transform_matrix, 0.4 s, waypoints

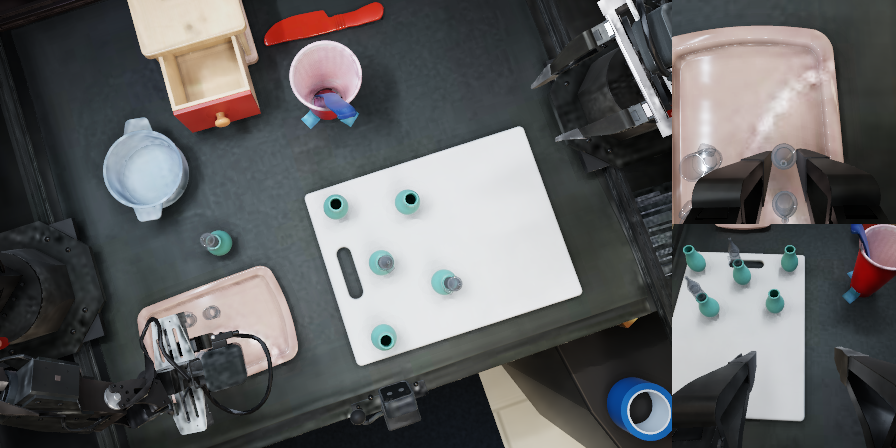R -15 -263 219, -5 76 -65, 100 7 0, 61. L -171 226 20, -2 -38 -92, -100 3 1, 19. Camera -106 25 753, 8 -3 -100, -32 -95 0
right matrix: -0.051 0.997 -0.052 -0.015 0.649 0.073 0.757 -0.263 0.759 0.004 -0.651 0.219; gripper: 0.061
left matrix: -0.026 -1.000 -0.017 -0.171 -0.924 0.030 -0.381 0.226 0.381 0.006 -0.924 0.020; gripper: 0.019

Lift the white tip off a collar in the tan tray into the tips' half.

left matrix: -0.030 -0.999 -0.017 -0.170 -0.925 0.034 -0.378 0.227 0.379 0.005 -0.926 0.017; gripper: 0.011
